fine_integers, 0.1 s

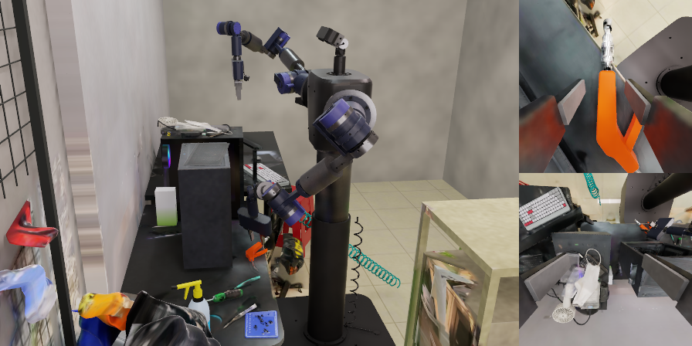R 285 -540 641, -2 2 -100, 1 100 2, 90. L 229 -196 43, -13 -37 -92, -79 60 -13, 49. Camera 431 1775 1091, -10 -93 -34, -99 11 0
28494,-54035,64090,-123,-31171,-371,8964,22944,-19635,4337,12283,-25405,4096,4903

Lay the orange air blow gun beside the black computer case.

28495,-54035,64092,-123,-31172,-372,8964,22698,-20075,3453,12274,-25382,4077,4837
